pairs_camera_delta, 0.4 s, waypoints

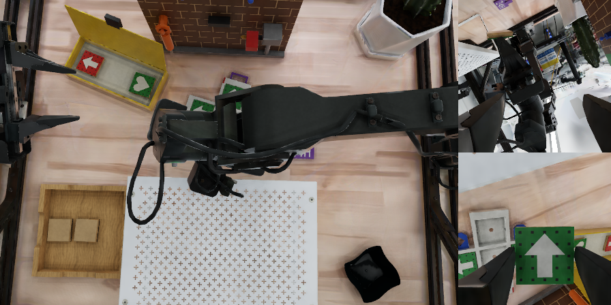R -50 -19 584, -39 1 92, -88 -31 -36, 45. L -223 -81 487, 97 1 24, 8 -95 -30, 58. Camera 742, 0 -14 -99

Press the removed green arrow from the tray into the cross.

R: position x=+20 y=-11 z=+103 rotation rx=-18.8 ry=+15.6 rz=-4.6 grip=-6 | L: position x=-2 y=-2 z=-2 rotation rx=+0.4 ry=-0.6 rz=-1.9 grip=+1
